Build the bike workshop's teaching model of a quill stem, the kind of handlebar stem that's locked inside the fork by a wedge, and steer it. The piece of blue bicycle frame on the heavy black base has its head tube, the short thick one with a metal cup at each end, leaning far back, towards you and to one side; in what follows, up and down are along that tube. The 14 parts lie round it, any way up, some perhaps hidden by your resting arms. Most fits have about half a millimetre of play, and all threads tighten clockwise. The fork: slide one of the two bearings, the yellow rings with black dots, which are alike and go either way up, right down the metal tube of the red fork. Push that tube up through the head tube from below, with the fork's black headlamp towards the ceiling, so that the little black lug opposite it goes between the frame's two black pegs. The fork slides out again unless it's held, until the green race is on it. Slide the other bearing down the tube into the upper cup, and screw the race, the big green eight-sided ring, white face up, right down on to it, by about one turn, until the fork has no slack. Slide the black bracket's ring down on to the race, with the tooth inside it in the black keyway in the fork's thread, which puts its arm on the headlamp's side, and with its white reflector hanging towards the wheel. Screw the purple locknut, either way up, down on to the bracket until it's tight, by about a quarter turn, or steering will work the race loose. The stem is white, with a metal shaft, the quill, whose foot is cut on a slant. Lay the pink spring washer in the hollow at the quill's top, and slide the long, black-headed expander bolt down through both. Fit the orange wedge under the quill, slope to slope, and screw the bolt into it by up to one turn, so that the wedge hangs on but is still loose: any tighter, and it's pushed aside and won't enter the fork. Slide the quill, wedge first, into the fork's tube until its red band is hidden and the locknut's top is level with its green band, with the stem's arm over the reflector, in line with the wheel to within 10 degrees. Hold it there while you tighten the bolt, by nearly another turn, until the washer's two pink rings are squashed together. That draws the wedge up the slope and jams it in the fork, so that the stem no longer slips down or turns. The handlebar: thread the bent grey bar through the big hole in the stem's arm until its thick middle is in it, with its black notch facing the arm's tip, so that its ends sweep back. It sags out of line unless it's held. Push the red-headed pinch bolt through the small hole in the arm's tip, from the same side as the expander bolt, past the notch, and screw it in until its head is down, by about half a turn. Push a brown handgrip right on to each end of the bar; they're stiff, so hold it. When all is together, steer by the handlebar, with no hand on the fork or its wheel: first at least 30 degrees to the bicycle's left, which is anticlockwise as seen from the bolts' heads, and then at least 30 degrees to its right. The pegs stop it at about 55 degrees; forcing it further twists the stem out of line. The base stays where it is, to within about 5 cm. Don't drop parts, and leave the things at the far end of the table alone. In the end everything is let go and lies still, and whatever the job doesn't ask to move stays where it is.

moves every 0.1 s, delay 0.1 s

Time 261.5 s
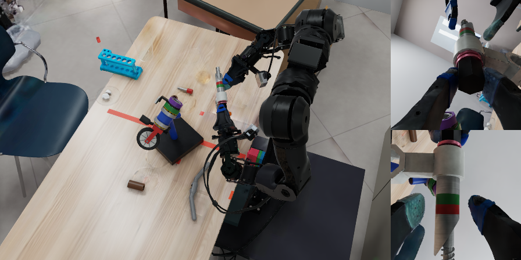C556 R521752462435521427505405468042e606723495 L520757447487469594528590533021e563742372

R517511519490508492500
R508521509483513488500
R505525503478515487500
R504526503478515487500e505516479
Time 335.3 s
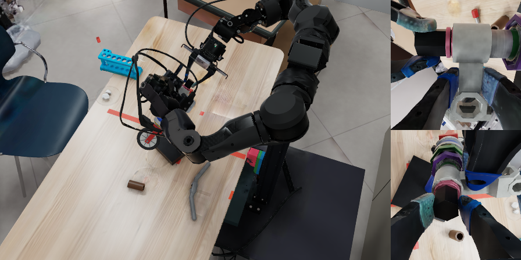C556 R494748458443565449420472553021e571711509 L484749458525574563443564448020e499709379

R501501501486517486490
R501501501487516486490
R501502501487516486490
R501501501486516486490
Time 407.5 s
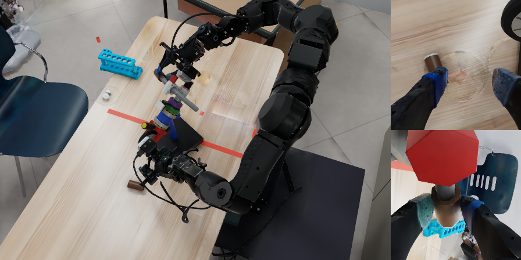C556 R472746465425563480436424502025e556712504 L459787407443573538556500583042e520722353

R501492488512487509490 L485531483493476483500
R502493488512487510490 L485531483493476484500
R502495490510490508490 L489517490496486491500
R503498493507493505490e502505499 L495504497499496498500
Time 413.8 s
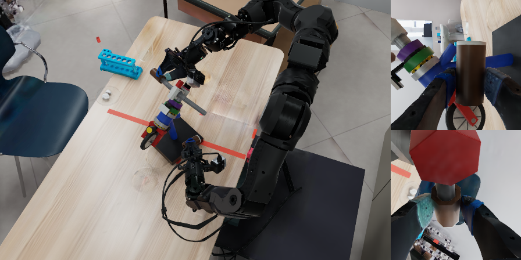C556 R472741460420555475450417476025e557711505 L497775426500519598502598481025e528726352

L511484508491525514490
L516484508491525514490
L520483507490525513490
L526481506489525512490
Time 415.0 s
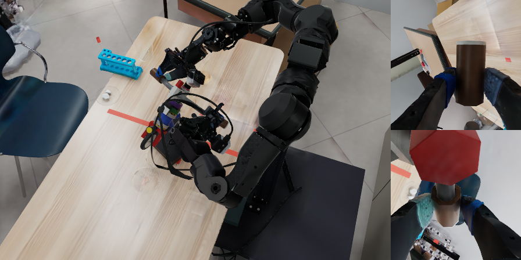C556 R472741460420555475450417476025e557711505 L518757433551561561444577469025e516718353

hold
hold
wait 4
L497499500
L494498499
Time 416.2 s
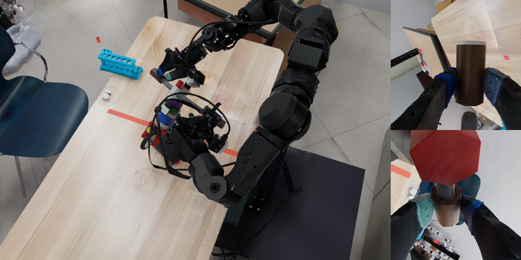C556 R472741460420555475450417476025e557711505 L515756432551562560444577469025e516717354

L497499500
L498499501
Le496494500
Le496494500
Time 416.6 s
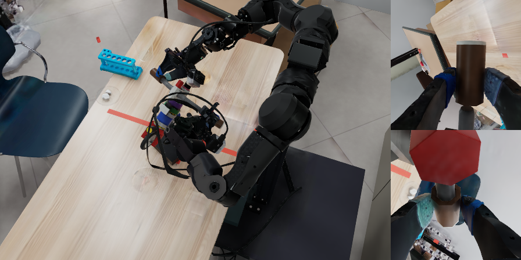C556 R472741460420555475450417476025e557711505 L514756433551561560444577470025e515717354

hold
hold
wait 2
L499501499
L498501498
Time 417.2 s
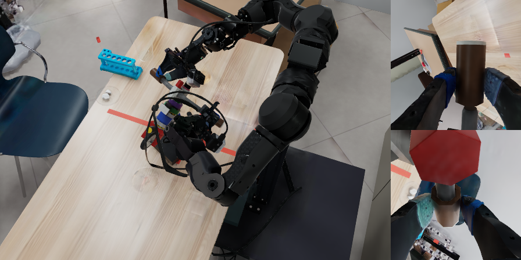C556 R472741460420555475450417476025e557711505 L514756432551561560443577470025e514716354

L497500499
L497499501
L497498502
L497497502
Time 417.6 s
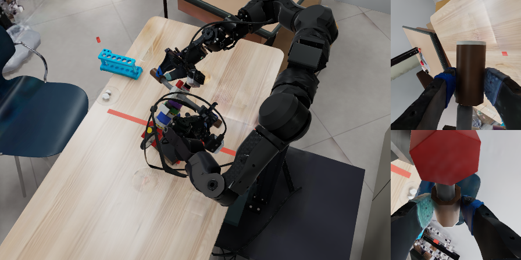C556 R472741460420555475450417476025e557711505 L513756432550562561443576469025e514716354

L498497503
L498497504
L497496504
L496496504
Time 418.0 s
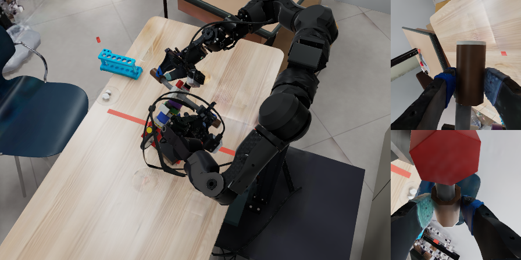C556 R472741460420555475450417476025e557711505 L512756432551562559443576469025e513716355

L495495505
L494494506e494495503
L492493506e493494504
L489492507
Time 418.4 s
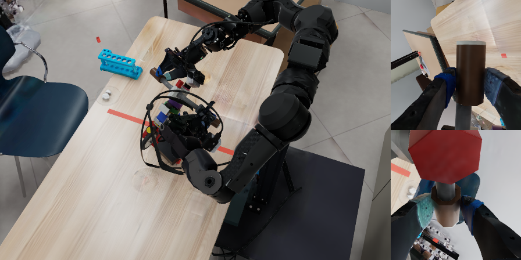C556 R471741460420555476450417475025e557711505 L512755432553562558444577469025e512715356

L488492508502498502490
R501500498 L500500500500500500490
R501500498
R501500498 L499499501
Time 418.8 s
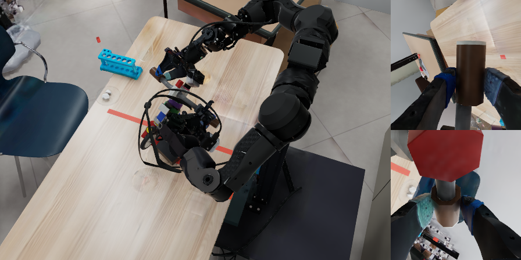C556 R471741461420555476450417476025e557711505 L511756432554563556444577468025e511715356

L498499502
L499499502
L500499502
L502499502
L502499502
L503499503
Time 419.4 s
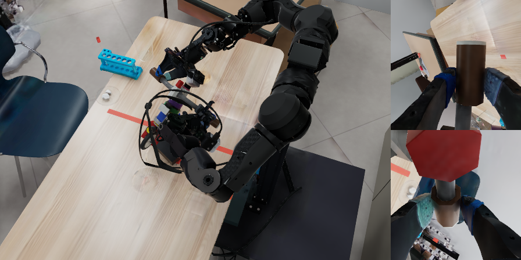C556 R471741460420555476450417476025e557711505 L512756432554562557444577469025e511715356

L502499503
L502499502
R499500502 L502500501
L502500501
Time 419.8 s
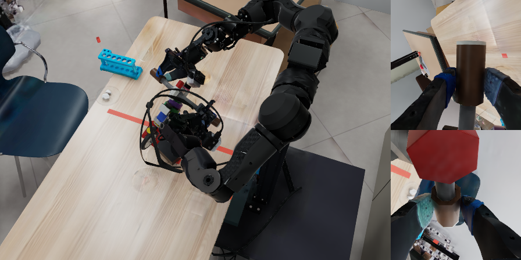C556 R472741460420555475450417476025e557711505 L512755433553562558444577469025e511715356

hold
Le497496501
Le497496501
hold
hold
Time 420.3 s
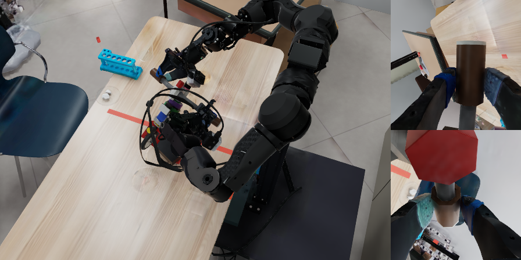C556 R472741460420555475450417476025e557711505 L512755433553562557444577468025e511714356

hold
L500499501
L498497502
L497497502
L496498502
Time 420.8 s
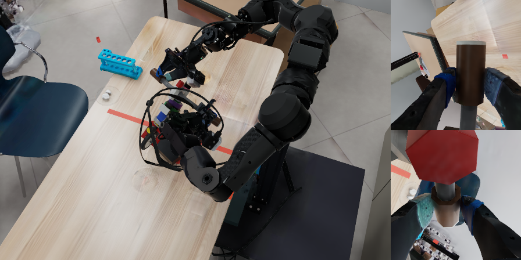C556 R472741460420555475450417476025e557711505 L512755433553562557444577469025e511714356

L496498502
L496498502
L496497502
L495497503
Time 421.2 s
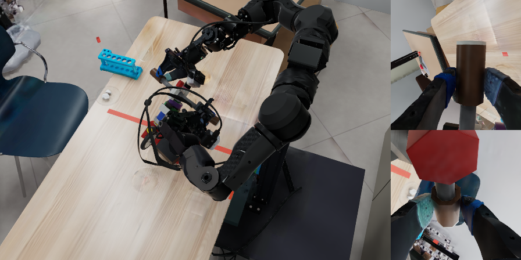C556 R472741460420555475450417476025e557711505 L511754434553562557444577469025e510713357

L495497503
L494497503
L494496504
L493496504
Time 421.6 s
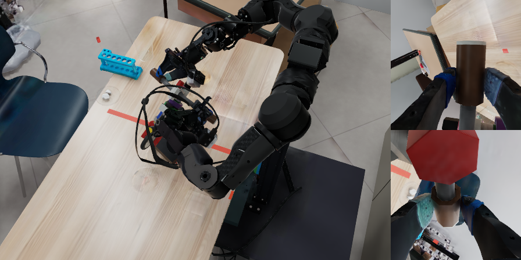C556 R472741460420555475450417476025e557711505 L509753434553563557444577469025e509713358

L493496504
L491495505
L493496504e495495504
R501500498 L495497504e496495502
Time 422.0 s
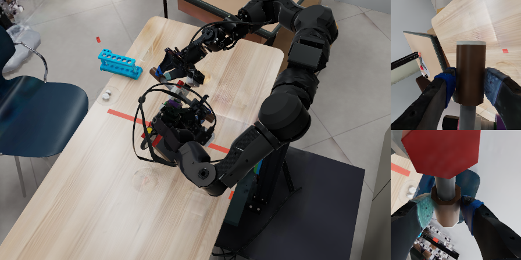C556 R471741461420555476451417476025e557711505 L508752435555562555444577469025e508713359

R501500498 L500500500500500500490
R501500498
R501500498
R501500498
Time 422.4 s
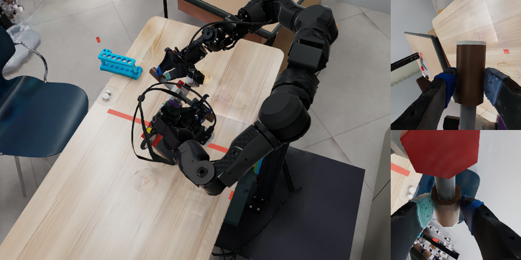C556 R471741461420554476451416476025e557711505 L508752435555562555444577469025e507712360

R501500498 L495499501501499501490
R500499497500498501490 L493498502501498502490
R500499498 L493497502
R501500497 L491496504502497502490
R502501497501498500490 L489495505503496502490
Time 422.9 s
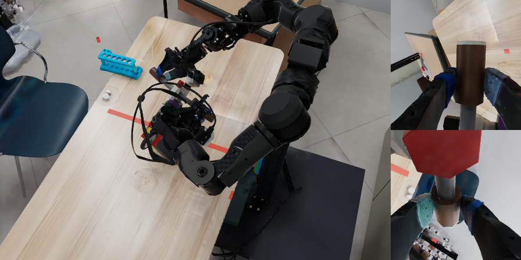C556 R471741461419554476451416475025e557711505 L508752435555562555444577470025e507712360

R501501497 L488495505503496502490
R502500496501497500490 L487493505503496503490
R502500495501497501490e501505498 L486492506503495503490
R502501494501497501490e501506498 L486492507503495503490
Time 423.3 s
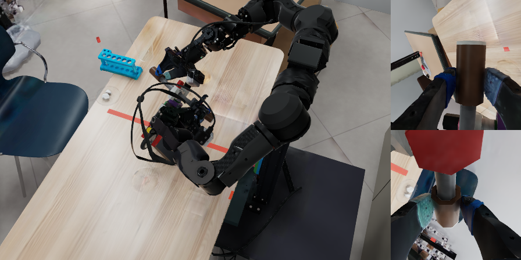C556 R471741461419553476453416474025e557711505 L507752435554562557444577470025e507712360

R502500494 L484491507503495503490
R502500494501497500490 L485491506503496503490
R501500495 L489493504502497502490
R500499497 L491495503
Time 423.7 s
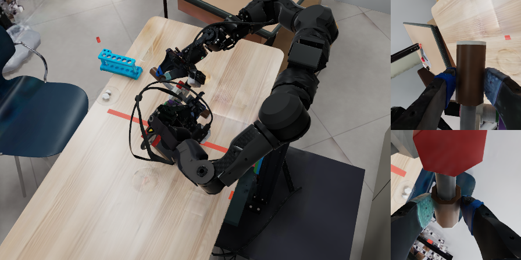C556 R472741460419553474454416472025e558712505 L504750437550562560443576470025e507712360

R500499497501498501490 L490494504
R500499497 L490495504
R501500496501498501490 L488493505
R501500496501498501490 L486492506502498502490
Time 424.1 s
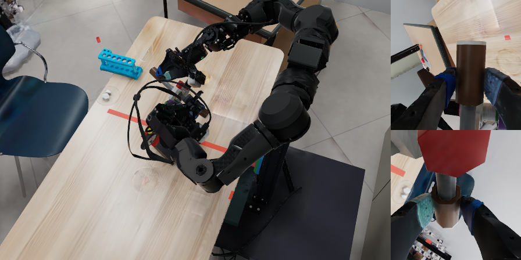C556 R471740460419553475454416471025e558712505 L503750437552562559443577470025e506712361

R502500496502498501490 L486492506502497503490
R502500495501497501490 L484490507502496503490
R502500495501497501490 L482489508503496503490
R502501495 L482489508503496503490
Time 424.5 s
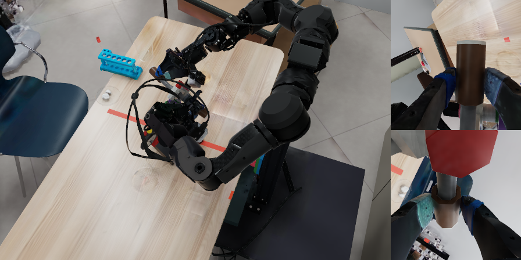C556 R471740460418552475456416470025e558712505 L503750437554562556443577470025e505712363

R503501495 L480487510504495503490
R503501495 L478486511504494504490
R503501495 L478486511504493504490
R500500500500500500490 L500500500500500500490
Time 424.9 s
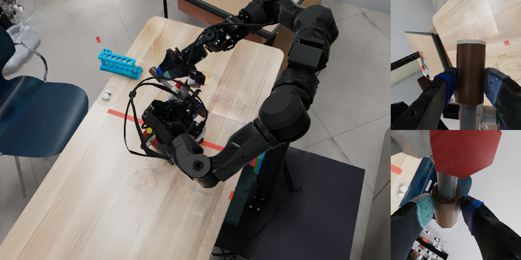C556 R471740460418552475456415470025e558712505 L503750437556563554443577470025e505712364

hold
L497498501
L497498501
L497498501
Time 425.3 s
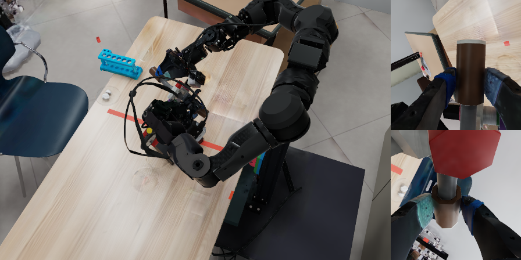C556 R471740460418552475456416470025e558712505 L503750437556563554443577470025e504712364

L494497502
R500499499501499501490 L492495503
L492495504
L490494505
R501500498 L487492506
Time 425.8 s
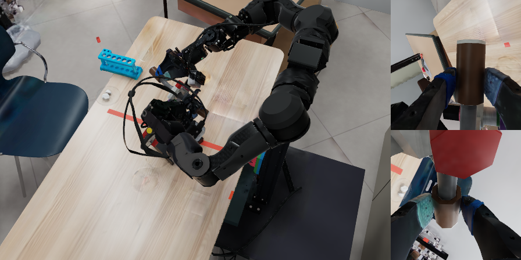C556 R471740460418552475456416470025e558712505 L503750437558562553444577470025e504712365

R501500498501498501490 L487492506501497502490
R501500498 L485491507502496502490
R501500498502498501490 L483490508502496502490
R501500497 L482489508503496503490e494491504
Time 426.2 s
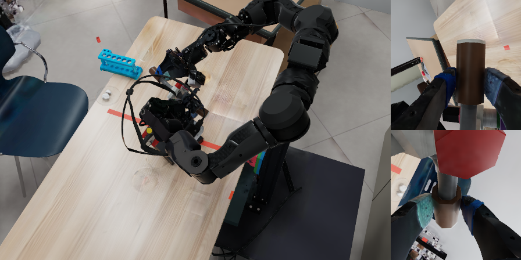C556 R471740460418551475457415469025e558712505 L503749437560562550444578470025e503711367

R502500497e501504498 L481488509503495503490e494490503
R502499497e502505498 L478487510504494504490
R501498496501498501490 L478487511504493504490
R500500500500500500490 L500500500500500500490
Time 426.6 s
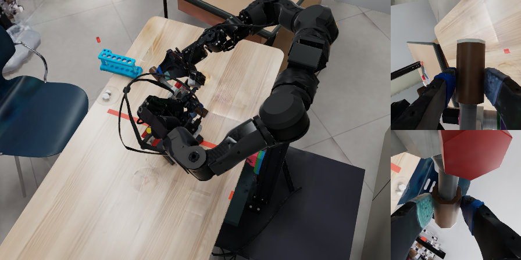C556 R471740460418551476457416468026e558713504 L503749437562562547445578470025e502710368

hold
L497499501
L497498501
L497498501
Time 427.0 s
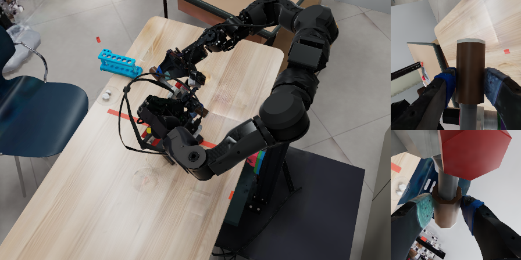C556 R471740460418551476457416468026e558714504 L503749437562562547444578470025e502710367

R501502500498501498490 L498499501502497502490
R501503500495503496490 L500500500503496503490
R501504500494504495490 L500501500503497502505
R501505501495504495490
R501505503498502497490 L499500500501499501516
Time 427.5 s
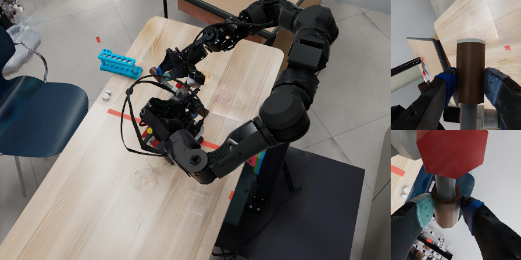C556 R471740460419553475453416474025e558714504 L503750437560562551444578471025e503710366

R501504502 L499500500500499501516
R499502504 L502501498499500500510
R499502505 L503502498
R499501505 L503502498
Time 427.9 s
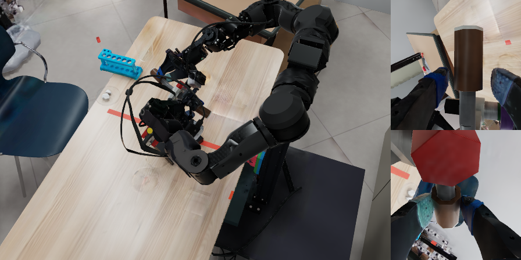C556 R472741459420554474451417474025e558714504 L502749438557562553444577471040e503710365

R499501505 L502502499
R499501504
R499501504 L496496496500500500506
R499501503 L492490492500500500506
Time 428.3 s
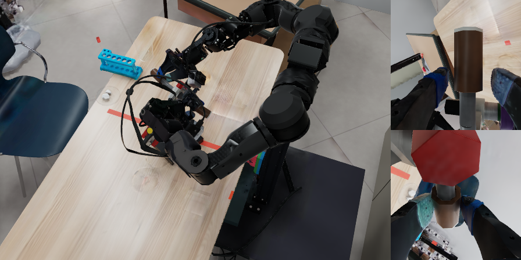C556 R472741459420554474451416475025e558714504 L502749437558562553444577471043e503709364

R499500502 L487484483501499501500
R499500502 L483479478502498503500
R499500502 L487486484501498503500
R500499501501499501490e499494502 L498489482504495506500
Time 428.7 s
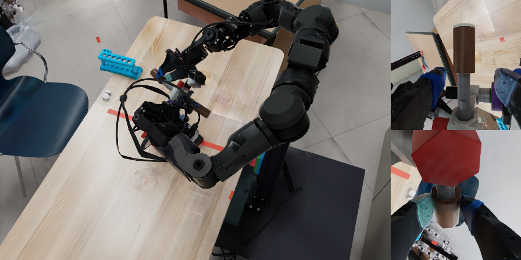C556 R472741459420554474451416475025e558714504 L497743429555564554442576469046e506706358

R500499499503498502490e499494503 L506490473506493508500
R501499497503497501490 L507493473504494507500
R502498494505494504490 L509494476504495507500
R503497492506492505490 L509493476506494507500
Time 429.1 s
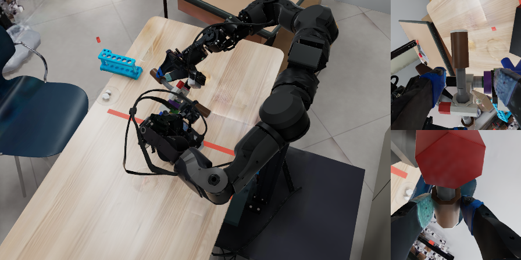C556 R472741459419552474455416470025e558713504 L498739420542565563436571470046e514701347

R503498492506493504490 L507494475504494506500
R503499494504495503490 L506496485503497504500
R504498492506493505490 L504498495
R505497489509490507490e503503500 L502499500
